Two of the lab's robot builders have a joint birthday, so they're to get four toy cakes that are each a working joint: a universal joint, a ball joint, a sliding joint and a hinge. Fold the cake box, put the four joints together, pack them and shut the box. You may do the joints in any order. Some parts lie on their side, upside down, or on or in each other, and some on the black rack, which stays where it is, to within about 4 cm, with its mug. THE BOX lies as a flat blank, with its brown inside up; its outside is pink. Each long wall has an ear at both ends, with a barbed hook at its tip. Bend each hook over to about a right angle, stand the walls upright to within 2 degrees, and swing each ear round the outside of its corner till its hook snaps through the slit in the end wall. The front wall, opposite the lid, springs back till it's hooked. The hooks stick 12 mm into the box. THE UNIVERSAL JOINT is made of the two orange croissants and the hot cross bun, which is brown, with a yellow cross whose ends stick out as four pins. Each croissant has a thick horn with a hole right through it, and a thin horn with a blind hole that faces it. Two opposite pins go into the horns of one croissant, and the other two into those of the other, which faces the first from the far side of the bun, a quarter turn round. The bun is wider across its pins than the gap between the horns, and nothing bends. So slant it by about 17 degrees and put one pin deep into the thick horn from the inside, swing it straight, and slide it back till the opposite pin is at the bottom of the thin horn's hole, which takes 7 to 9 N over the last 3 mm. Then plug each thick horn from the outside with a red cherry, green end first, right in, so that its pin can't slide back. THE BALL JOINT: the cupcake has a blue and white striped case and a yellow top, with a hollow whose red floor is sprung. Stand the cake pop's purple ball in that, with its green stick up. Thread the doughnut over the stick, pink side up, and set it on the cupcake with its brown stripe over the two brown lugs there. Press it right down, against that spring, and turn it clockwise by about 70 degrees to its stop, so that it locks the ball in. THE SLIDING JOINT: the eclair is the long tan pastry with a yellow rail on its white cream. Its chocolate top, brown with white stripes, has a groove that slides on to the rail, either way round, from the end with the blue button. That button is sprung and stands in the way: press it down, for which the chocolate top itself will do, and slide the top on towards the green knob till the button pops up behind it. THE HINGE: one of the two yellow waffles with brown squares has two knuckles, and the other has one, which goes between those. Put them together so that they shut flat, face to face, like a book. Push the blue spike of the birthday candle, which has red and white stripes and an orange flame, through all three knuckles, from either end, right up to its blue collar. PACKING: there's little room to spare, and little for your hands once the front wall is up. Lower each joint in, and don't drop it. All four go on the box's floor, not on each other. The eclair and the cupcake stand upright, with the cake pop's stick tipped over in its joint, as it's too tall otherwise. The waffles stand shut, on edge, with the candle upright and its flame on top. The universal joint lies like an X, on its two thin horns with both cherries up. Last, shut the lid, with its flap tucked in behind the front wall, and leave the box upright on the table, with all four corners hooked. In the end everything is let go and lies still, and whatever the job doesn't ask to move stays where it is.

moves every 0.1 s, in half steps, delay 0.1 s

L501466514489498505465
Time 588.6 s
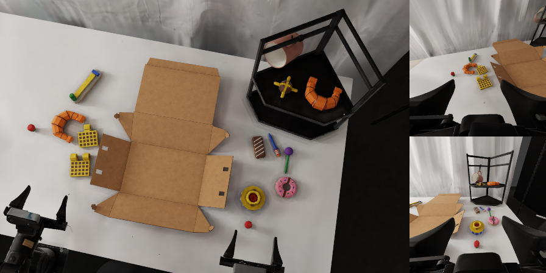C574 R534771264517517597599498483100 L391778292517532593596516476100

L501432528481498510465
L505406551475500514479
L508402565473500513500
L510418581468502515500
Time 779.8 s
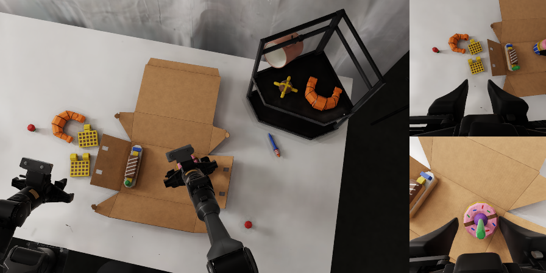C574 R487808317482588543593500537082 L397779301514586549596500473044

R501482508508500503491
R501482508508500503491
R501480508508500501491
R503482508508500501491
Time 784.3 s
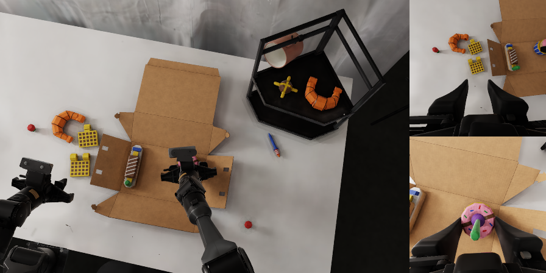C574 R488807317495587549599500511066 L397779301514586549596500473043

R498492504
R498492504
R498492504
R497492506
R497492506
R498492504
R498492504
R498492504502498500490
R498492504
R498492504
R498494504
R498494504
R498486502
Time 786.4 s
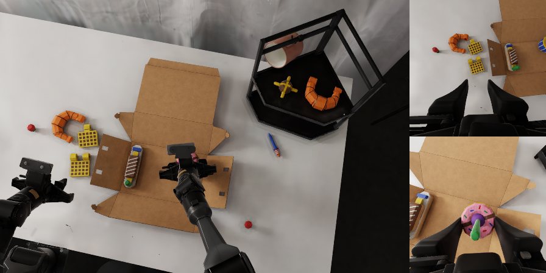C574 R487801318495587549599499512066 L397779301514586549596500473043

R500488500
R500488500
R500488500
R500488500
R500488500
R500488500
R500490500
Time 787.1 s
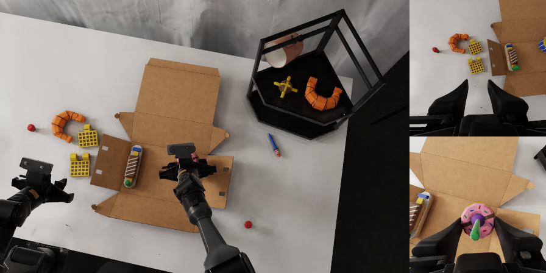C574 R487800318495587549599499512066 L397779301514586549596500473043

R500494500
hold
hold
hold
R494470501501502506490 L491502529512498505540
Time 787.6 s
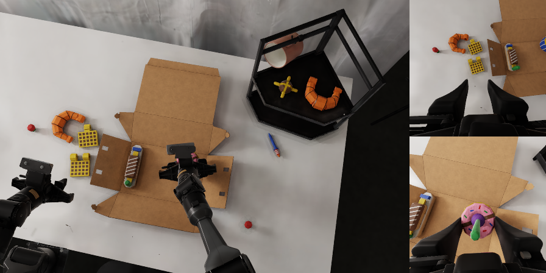C574 R487800318494587549599500512066 L397779301514586549596500473043

R486442503503502512490 L480504558525496512540
R484438502503502514490 L480504564527496513539
R476454482492502521490 L485504573533498511519
R472474459479500526490 L494502580537504512507
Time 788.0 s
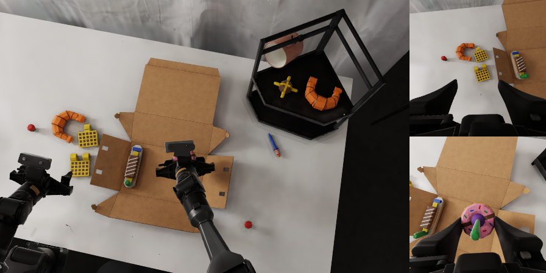C574 R484791318488586550599507511066 L394778310508579561597509476096

R479490464480500520490 L500502560529504509500
R472492457478498522490 L516498558530512505500
R466490453477496526490 L531498557534518503500
R455484443475492534490 L551496557536528500500
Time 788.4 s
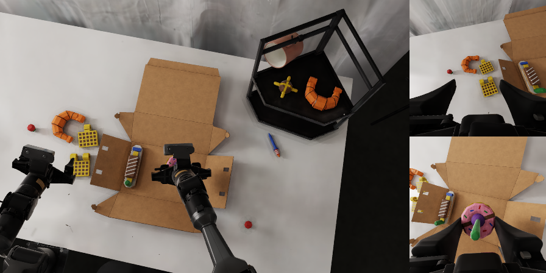C574 R479789310476589538597521510066 L395778320508568573595517474096

R447482441474490538490 L568496549537534494500
R444478440476486540490 L583498530531540489500
R443476442476486538490 L591502517527542487500
R462486460483490527490 L597504499522544484500
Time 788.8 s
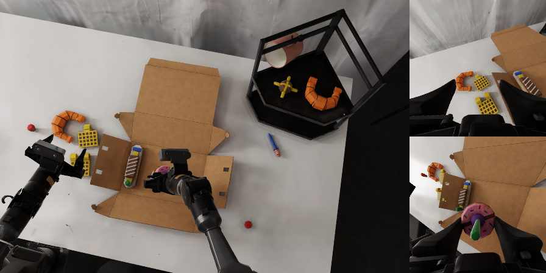C574 R469784301455586524589543513066 L406778327525552581589520459096

R482496478491496513490 L600506486516544481500
R499504492496500504490 L572504485510530485500
R505508494 L569506475506532484500
R504508496 L574508467502534482500
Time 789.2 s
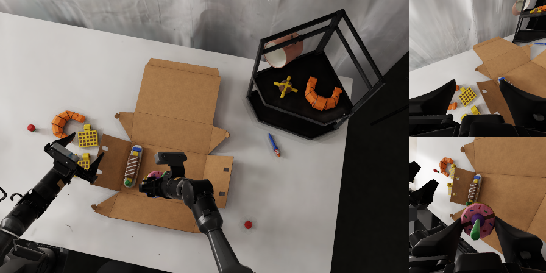C574 R466782299449584521586549514066 L418778326545543579581517444096

R504508496 L563510470499530486500
R504508496 L566510460498532484500
R504508496 L569510452496534482500
R504508496 L558510457496530483500
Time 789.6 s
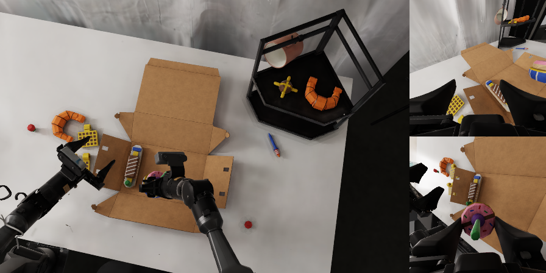C574 R467782298449584521586549513066 L429779321561538569571511431096

R504506498 L559508449494530483500
R504504498 L562508442492534481500
L551508449492528483500
L552508443490530483500
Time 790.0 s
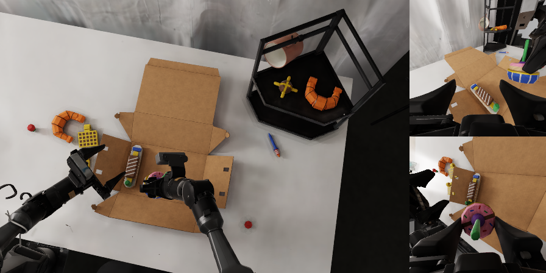C574 R467783298450584520586549513066 L438779313575533557559504420096

L555508433488534481500
L546508440489530485500
L544508440487528487500
L542508442487528489500
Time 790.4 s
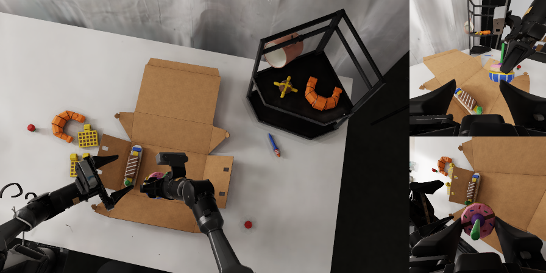C574 R467783298450584520586549512066 L446780305585529543546496412096

L540508442487526489500
L531508453489522491500
L529508467491514493500
L528510479492510495500
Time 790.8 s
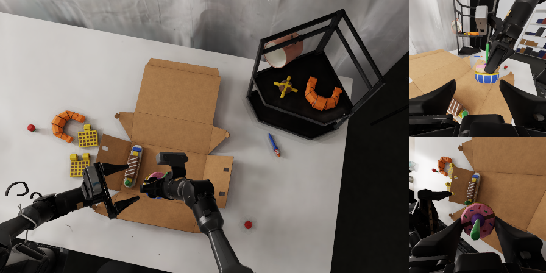C574 R467783298450584520586549512066 L451781298591527532535490407096

L528510485494508497500
L525506494496504498500
L522502498498504498500
L522502500
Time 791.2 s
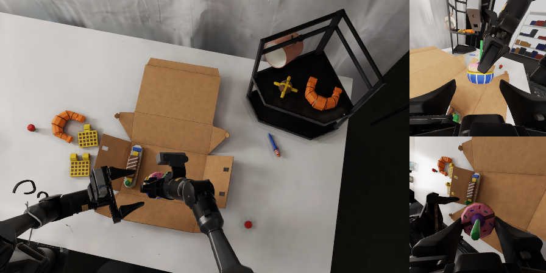C574 R467783298450584520586549512066 L455782296592527527532486406096

L520504500498504498500
L520504500
L514502499
L510500501
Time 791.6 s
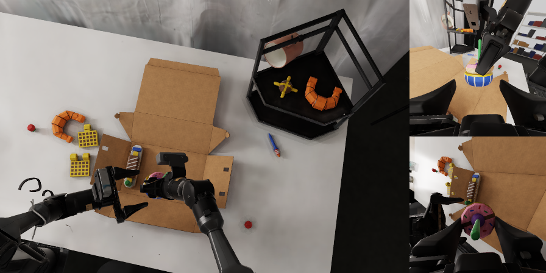C574 R467783298450584520586549512066 L457783295593527526530486406096

L506498503
L504498502
L504498500
hold
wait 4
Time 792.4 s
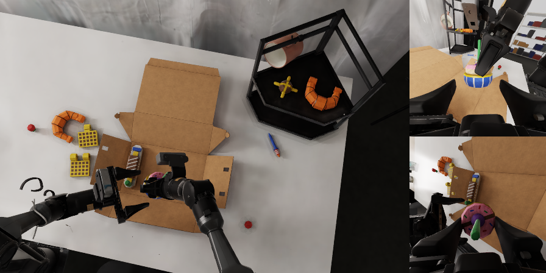C574 R467783298450584520586549512066 L458783295593527526530485406096

hold
hold
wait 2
L516504504502502498500
L529508507
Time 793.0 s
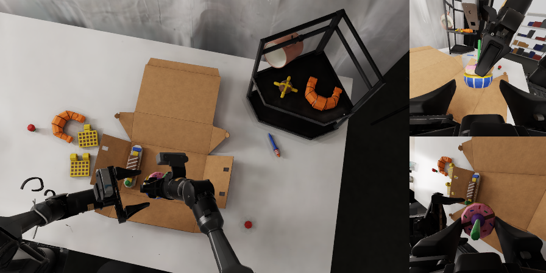C574 R467783298450584520586549512066 L459783296593527525530485406096

L533508507504502496500
L529506507
L524506506
L520504506
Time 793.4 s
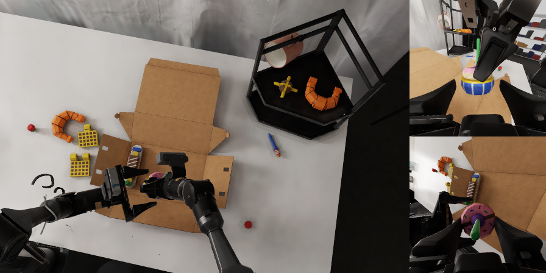C574 R467783298450584520586549512066 L464785297594525525529487405096

L512502505
L512502505
L514502505
L516504504
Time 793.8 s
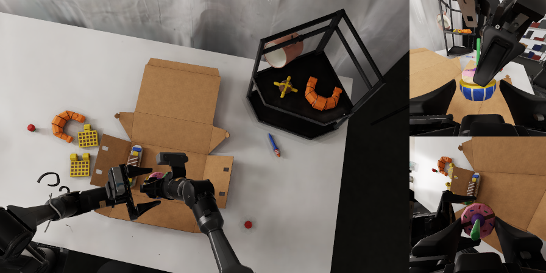C574 R467783298450584520586549512066 L466785297594524525529487405096

L514504503
L508506503
L502506502
L498506502
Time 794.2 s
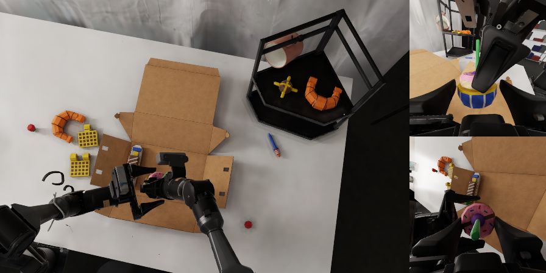C574 R467783298450584520586549512066 L468785298594523525528487405096

L498506502
L498506502
L498506502
L498504502
L498504502
L498504502
L498504502
L498504502
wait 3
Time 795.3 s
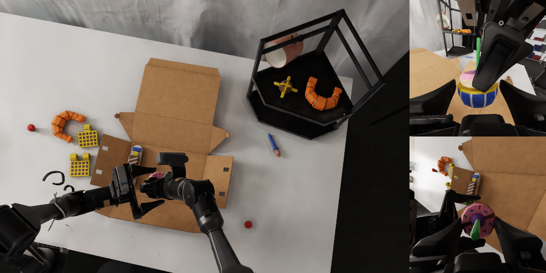C574 R467783298450584520586549512066 L468786298594525525529487405096

hold
L500500498500502500495
L500500498500502500495
L500500498500502500493
L500500498500500500493
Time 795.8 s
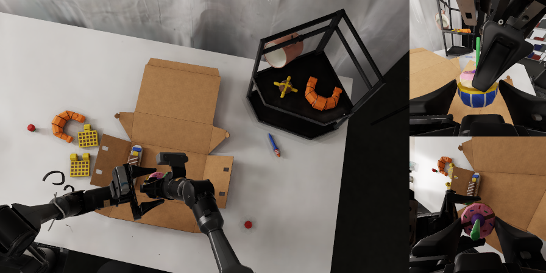C574 R467783298450584520586549512066 L468786298594525524528487405090

L500500500500500500493
L500500500500500500493
L500500500500500500493
L500500500500500500493
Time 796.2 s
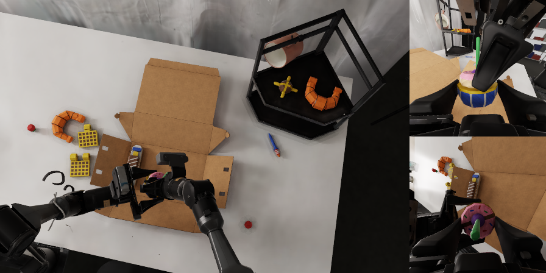C574 R467783298450584520586549512066 L468786298594525524528487405079

L500500500500500500493
L500498500500500500493
L500498500500500500493
L500498500500500500495
